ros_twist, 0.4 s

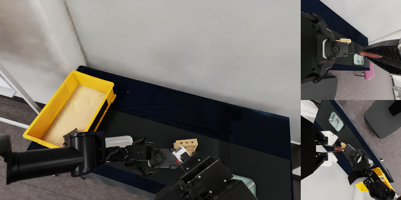R 436 -17 297, 40 17 -90, 51 78 37, 22. L 444 69 191, 37 -63 -68, -93 -30 -22, 76. Camera 179 20 1058, 51 17 -84, 31 -95 0

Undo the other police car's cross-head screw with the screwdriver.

right_twist: {linear: {x: 0.006, y: 0.005, z: -0.005}, angular: {x: 0.01, y: 0.00, z: 0.00}}
right_gripper: {position: 0.000}
left_twist: {linear: {x: 0.000, y: 0.000, z: 0.000}, angular: {x: 0.00, y: 0.00, z: 0.00}}
left_gripper: {position: 0.036}
